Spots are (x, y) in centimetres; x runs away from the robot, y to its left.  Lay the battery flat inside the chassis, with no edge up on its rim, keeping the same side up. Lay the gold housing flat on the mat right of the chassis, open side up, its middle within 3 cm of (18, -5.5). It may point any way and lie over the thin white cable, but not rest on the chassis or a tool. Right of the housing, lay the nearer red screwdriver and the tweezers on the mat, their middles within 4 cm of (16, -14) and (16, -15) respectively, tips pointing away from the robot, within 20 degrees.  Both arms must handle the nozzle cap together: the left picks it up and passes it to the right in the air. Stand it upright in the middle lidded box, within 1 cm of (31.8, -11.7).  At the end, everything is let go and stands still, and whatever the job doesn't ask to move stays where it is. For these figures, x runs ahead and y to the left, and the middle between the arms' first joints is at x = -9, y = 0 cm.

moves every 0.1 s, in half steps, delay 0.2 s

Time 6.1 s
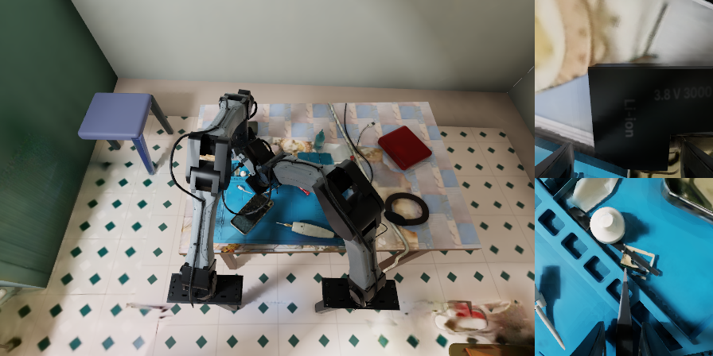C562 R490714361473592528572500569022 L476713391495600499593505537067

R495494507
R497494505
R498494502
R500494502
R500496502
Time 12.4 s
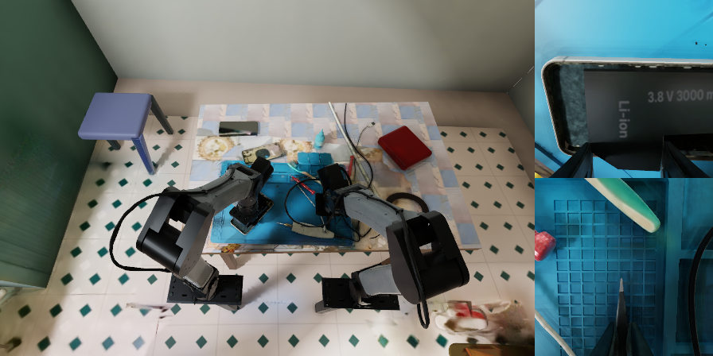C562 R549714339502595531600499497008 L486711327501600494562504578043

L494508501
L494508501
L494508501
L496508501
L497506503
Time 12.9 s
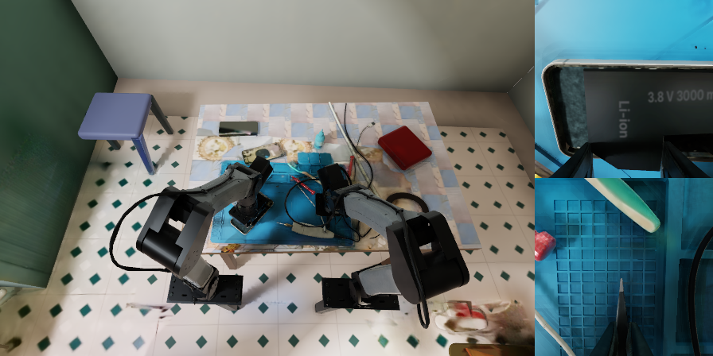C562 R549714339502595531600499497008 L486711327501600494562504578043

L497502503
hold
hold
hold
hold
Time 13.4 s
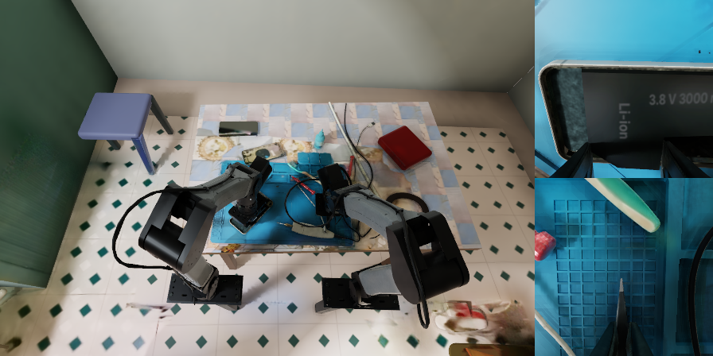C562 R549714339502595531600499497008 L486713328500600493564505577043

R498500500500502502514 L500504500
R498500500500500502514 L500508500
R498486500500500502511 L500508500
R498470500 L500510500
R493446506498498500506 L498508500502500500514
R487422513500498502506 L498508498502500500508
R470420529498478498500 L498478498
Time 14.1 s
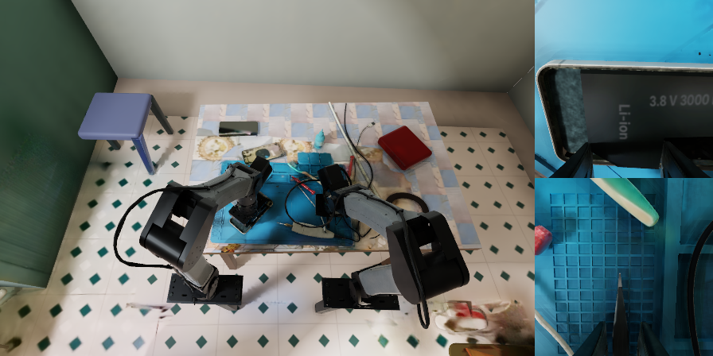C562 R549714338502595530600498497021 L486713328500600493564506577046

R461436527489458496500 L500452498
R451460528480440492500 L495436513511518495476
R442478525475428489500 L493428530524536490476
R436482525473422490500 L485446540538560485487
R434480525475420489500 L482464547547580481500
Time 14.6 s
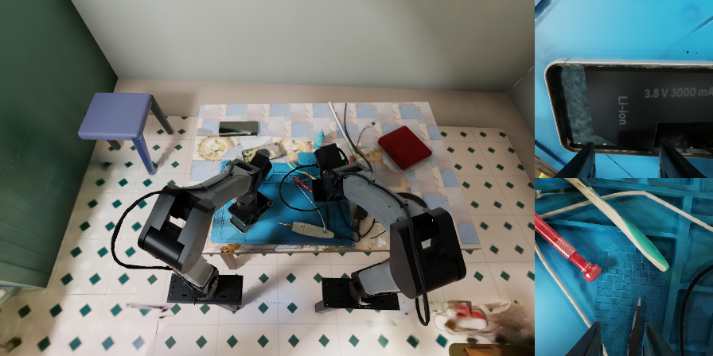C562 R545703346500596529600498508026 L485710328500600493564506577041

R434478525475420491500 L482482555553592480500
R435480523475420489500 L488490564557600479500
R447490512475426491500 L498488574560606474500
R458498503475430491500 L506484581565610471500
R472516492480450494500 L512478581569612470500
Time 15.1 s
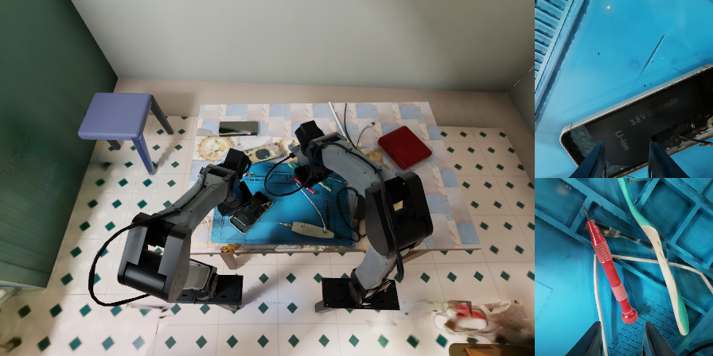C562 R532700357497599515584494554026 L477705336512598515590483541028

R475528491485468497500 L516474580573614469500
R481534488490482500500 L520474579575616469500
R484534491494488501500 L519476576573616469500
R484522493497492503500 L519468576577616468500
R488514491497492503500 L519454582582616465500
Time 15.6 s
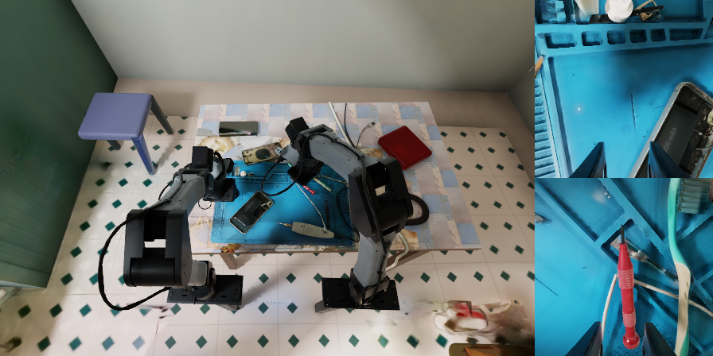C562 R528705359499600506570496572026 L472707348540587527591464480028

R486508491497492503500 L516452578584614464500
R488506491494494501500 L515456564580612463500
R489504488494494501500 L517462549575610462500
R489504488494494501500 L519464537571608461500
R490500490494494501500 L527470520563596461500
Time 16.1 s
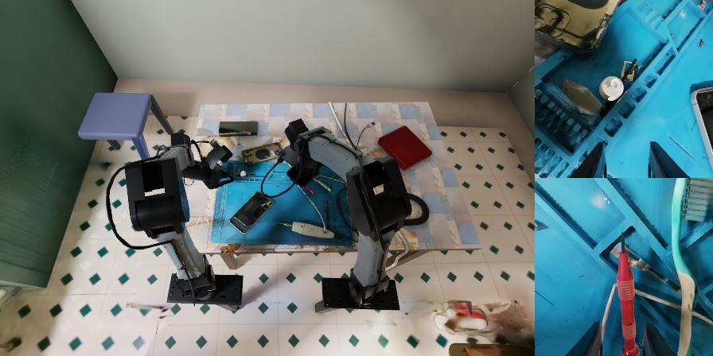C562 R528707359499600506569496572026 L469707365569570520552472420028

R494500491 L532474507553582463500
R499500494 L546488494536554469500
R498496500 L555498489521532475500
R499494504 L549494489510514479500
R499494504 L540488495506506482500
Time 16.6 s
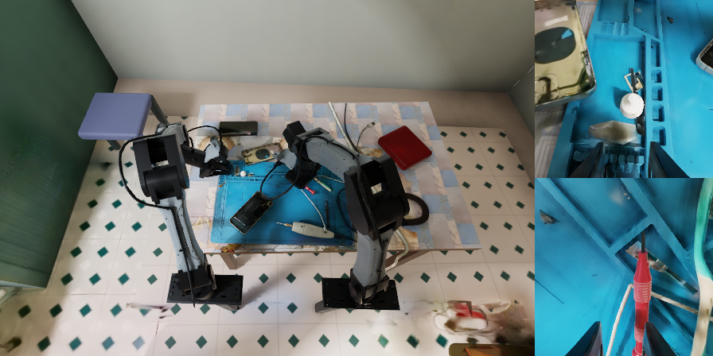C562 R527708357498600503567499574026 L468709373582558500504495400028

R499498504 L528484498503502485500
L522484497503500485500
L520484497501498485500
L520484497501498485500
L516486498499498488500
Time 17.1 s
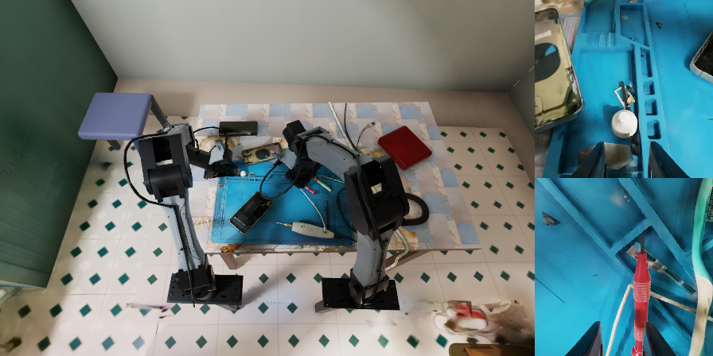C562 R527707357498600503567499574026 L473710371583555496496499400028

L510488500500498490500
L508492500501498494500
L506496499
L503498497
hold
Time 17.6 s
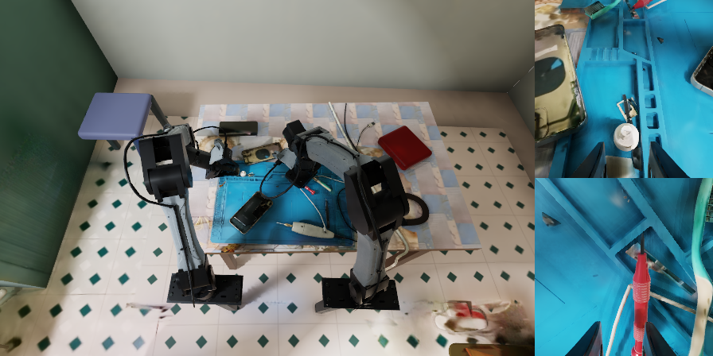C562 R527707357498600503567499574026 L474708371586550498497500400028

hold
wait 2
R512500499502498500495
R524502497502496500495
R536504496
R543506490502494500500
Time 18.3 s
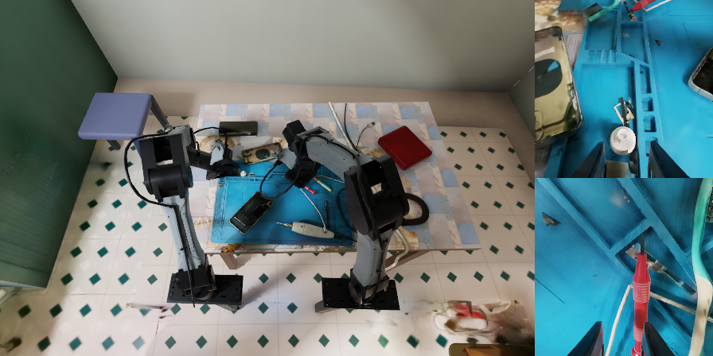C562 R527707358498600504566499575023 L475708371587550498497500400028

R535498492
R519490496506496501500
R506492501504496501500
R506502501
R508510498500498498500
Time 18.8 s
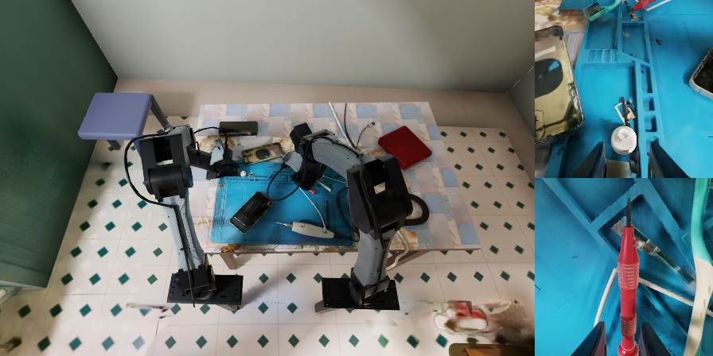C562 R531710357499600502565499576021 L475708371587550498498500400028

R507516496496500499500
R506520492493500497500
R506524492493500497500
R507518496
R505512497
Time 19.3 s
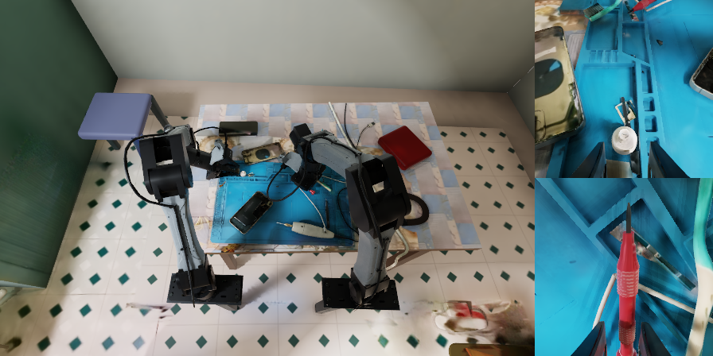C562 R531712357499600501564500577021 L475708371587550498498500400028

R504508499
R506506499
R505506497
R505506497
R505506497
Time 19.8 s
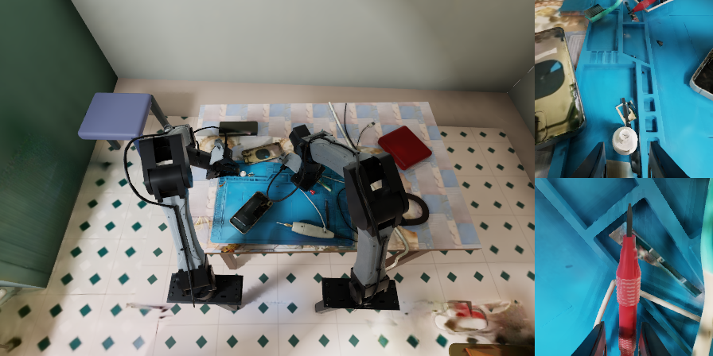C562 R531713357500600500564500577021 L475708371587550498498500400028

R505506497
R507506494
R507504494
R505504493
R501502496
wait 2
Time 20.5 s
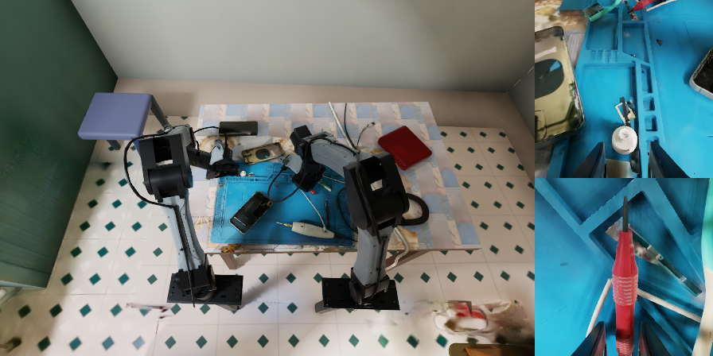C562 R532714357500600500564500577021 L475708371586550498498500400028

hold
hold
R500498498498500498478 L499478496
R500498500498500498478 L496454493
R500486500498500498491 L519438475490484509500
R500472500500500500491 L538430459479466515500
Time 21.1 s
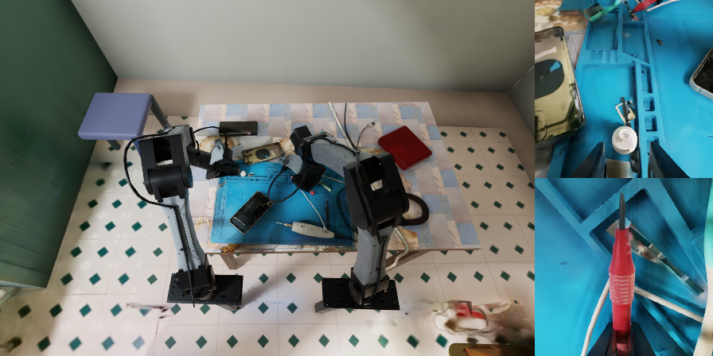C562 R532714356500600500564500577009 L475707371586550498498500400028

R500448502500500500491 L571450441467444524500
R501426506 L589472451462428531500
R526416506504512501491 L594494462457414536500
R549416501504524501491 L591502477456404539500
R583428493504538501491 L592502479454394541500
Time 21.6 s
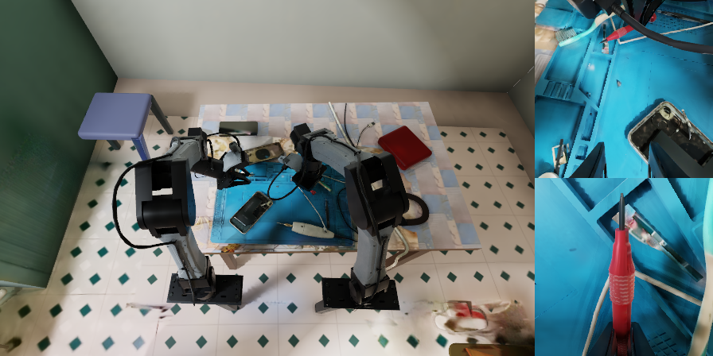C562 R533711356501600497564502577009 L488695355578562505518486403028

R597442494504548501491 L594498472454386543500
R602456489504552501491 L596496470456382543500
R603468483502554500491 L592496465457376545500
R601470483502554500491 L586498464457374547500
R602468487504554499491 L585490468459374546500
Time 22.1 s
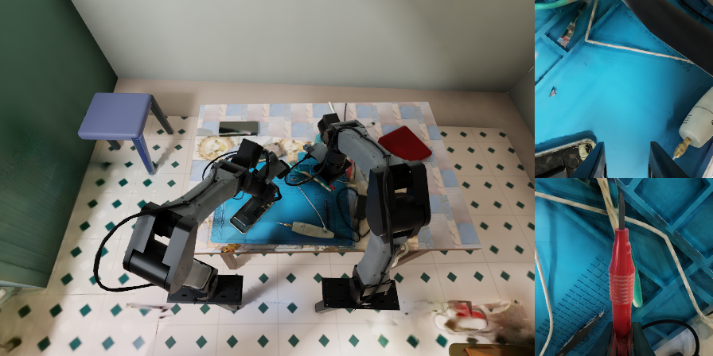C562 R550702356500600498581501558009 L510695340553584513561473426028

R602466487504554499491 L583494467460376548500
R602466487504552499491 L572506455458380551500
R593468487504550499491 L557518452460388550500
R586470489504546499491 L548526450462396550500
R566468493506536499491 L530540460474422539500
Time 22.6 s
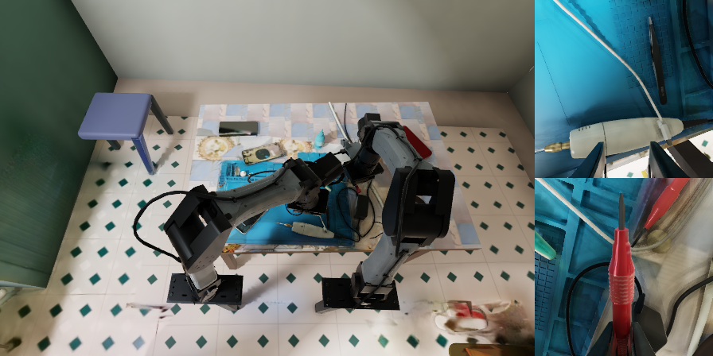C562 R572700353499600496596502527009 L534692327520597509597482482028

R549466499508528498491 L521548466486448528500
R526466506508518498491 L511556477494468520500
R512468509510510498491 L518556488498480511500
R505470511508506498491 L518546500501488506500
R502472510508504498491 L514532509503492503500
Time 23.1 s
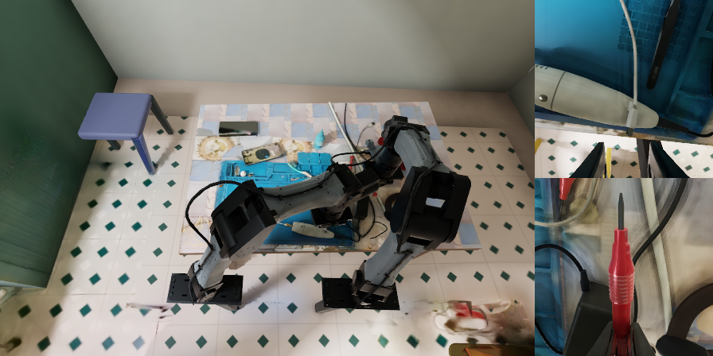C562 R583699350499600495600502507009 L542698318501600498598499519028

R502472510507504496491 L509524512505494503500
R502474510508504498491 L507522513503496503500
R502476508508504498491 L507522513
R503480505506502499491 L505522511
R500490502 L505518511
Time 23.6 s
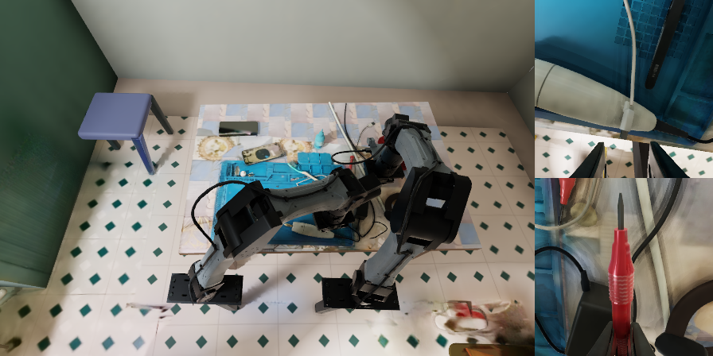C562 R584697351499600496600501506009 L544700317501600498597500522028

L505508511
L504500509
L504498507
L503498503
hold
